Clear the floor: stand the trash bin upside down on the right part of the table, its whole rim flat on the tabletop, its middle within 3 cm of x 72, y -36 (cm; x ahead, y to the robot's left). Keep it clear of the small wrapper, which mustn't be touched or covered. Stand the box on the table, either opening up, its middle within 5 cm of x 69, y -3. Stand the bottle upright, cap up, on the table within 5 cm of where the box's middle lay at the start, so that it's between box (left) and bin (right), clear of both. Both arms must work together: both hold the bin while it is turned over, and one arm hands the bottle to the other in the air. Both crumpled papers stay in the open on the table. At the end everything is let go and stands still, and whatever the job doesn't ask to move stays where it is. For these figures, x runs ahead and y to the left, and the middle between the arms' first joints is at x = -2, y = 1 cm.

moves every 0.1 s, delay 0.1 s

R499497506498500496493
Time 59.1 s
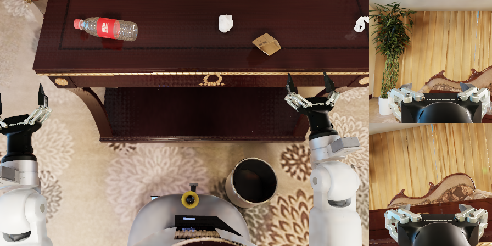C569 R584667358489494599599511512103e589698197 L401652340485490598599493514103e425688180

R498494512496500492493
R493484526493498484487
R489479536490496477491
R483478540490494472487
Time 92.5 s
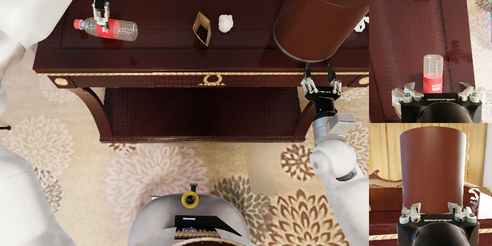C569 R601683372507509599600499493060e624677211 L448668404495597522486521403092e414602306

L501541514499495500500e516510511
L499543512499496501500e513510509
L495537509
L497530506
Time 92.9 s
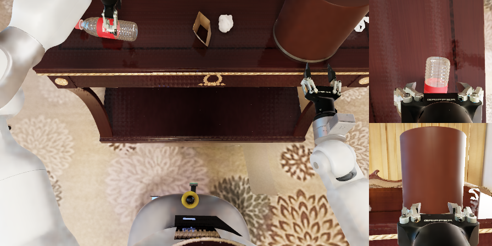C569 R601683372507509599600499493060e624677211 L449682409493597521491521403089e419607309

L497526504
L499515503
L500509501
L501504500e501496500
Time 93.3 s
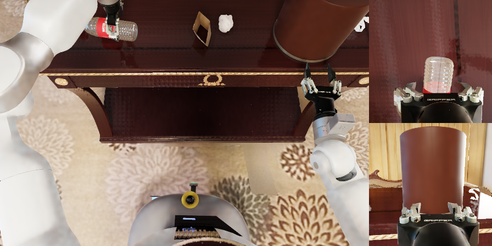C569 R601683372507509599600499493060e624677211 L448690410493597521491520402089e421611310

L501503500e500495499
L499500500
hold
hold
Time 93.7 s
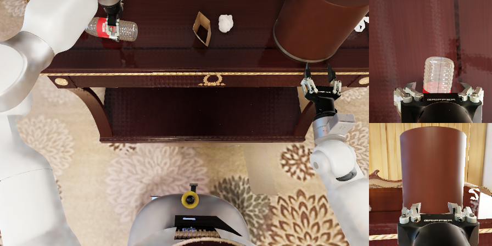C569 R601683372507509599600499493060e624677211 L448691410493598521491520402089e422610310

hold
L501500500500500500460
L501500500500500500460
L501500500500500500460
L500500500500500500460
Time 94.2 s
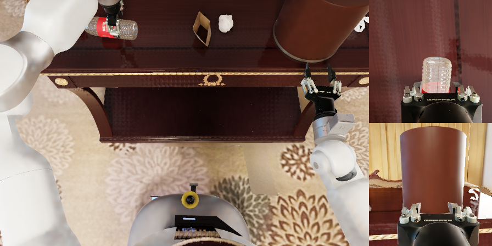C569 R601683372507509599600499493060e624677211 L448691410493598521491520402061e422610310

L500500500500500500460
L500500500500500500460
L501496500
L501492500
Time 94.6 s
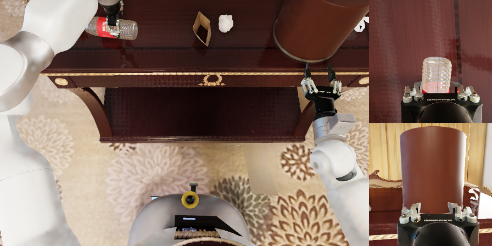C569 R601683372507509599600499493060e624677211 L448691410493598521491520402060e421609310

R497497501 L504480498503506498490
R495493502500498500500 L507470496505512497490
R491483504500495500506 L516460493509521495490
R489476505500494500506 L527457491513529494490
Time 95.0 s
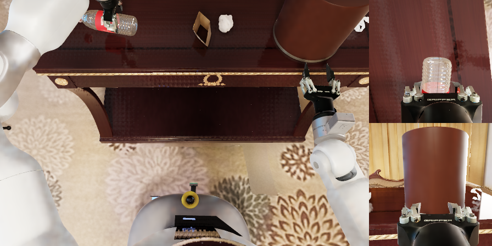C569 R599682373505510599600499496061e624677212 L450682410499596527480526406060e415606306

R484468505501493500508 L540461487517533495490e459489468
R481467505501491501505 L549468485519534496490e464496471
R479466503502491500507 L558478482521535498490
R480466500501491499505 L560484483522533499490
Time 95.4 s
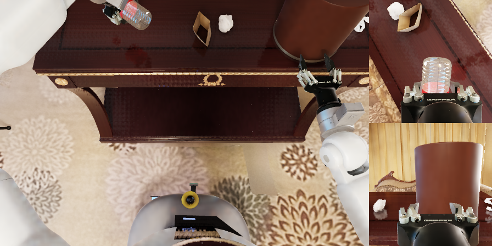C569 R593671374493510599600500507069e628673214 L466666406523586546445550434060e400603296

R476469497500490500506 L563490482524532500490
R477467496501491500500e506492506 L564495483526530501490
R475472493501491500506 L563501482528528502490e489525494
R474472491501491499505 L564503483529526503490e495528500
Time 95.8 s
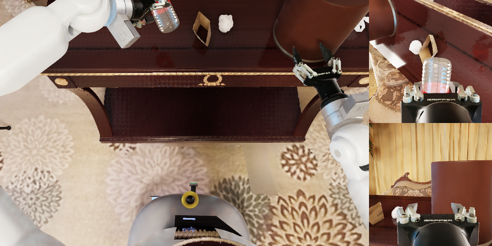C569 R583660373480511597598501520075e631669217 L490661401547565560426566487060e392607291

R473475490500491499507 L564505483530523504490
R471476489500490499505 L564503485532521504490
R469480490499490499508 L565508484533519505490
R468483492499490499506 L562511486534516505490e520530520
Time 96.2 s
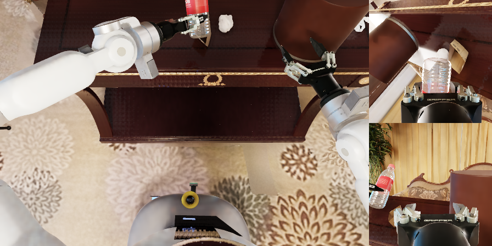C569 R571652369467512594594500534083e634665219 L516660395565536567427555542060e394617293

R470487495500491499500 L562511487535513505490e527534524
R473492498499491498500 L560511490535510505490
R481495500499494499500e507485514 L551510493531507504490
R491496503500497499500e507485510 L541512497526504504490
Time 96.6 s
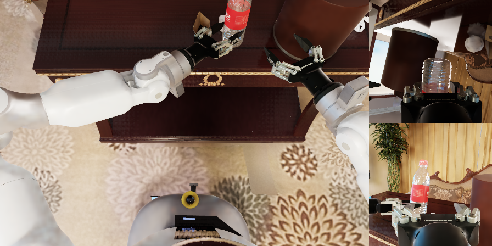C569 R559648367455514588589500546087e636662224 L541662389577504564436519575060e405628302

R497499502 L524509501517502503490e522526510
R500499502 L513506502509501501490e511524502
L501502505504499500490
R500498501 L500500503
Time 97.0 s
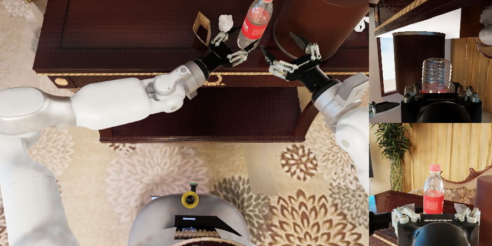C569 R558648368453515587588499547087e637659226 L551665387579492561439501579060e414636306

R500498501 L499499503
R500498501 L499499503
L499499502
hold
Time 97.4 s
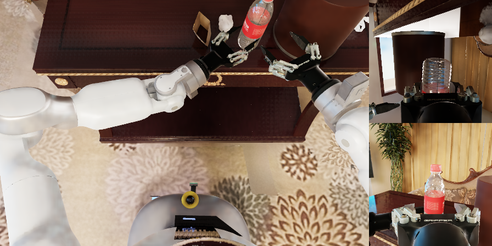C569 R557647368453515587588499547087e637659227 L551665388579491561439500579060e415637307

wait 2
R497501507501500501494
R493502513501500501494
R486506525501500502494
R481506534502500502500
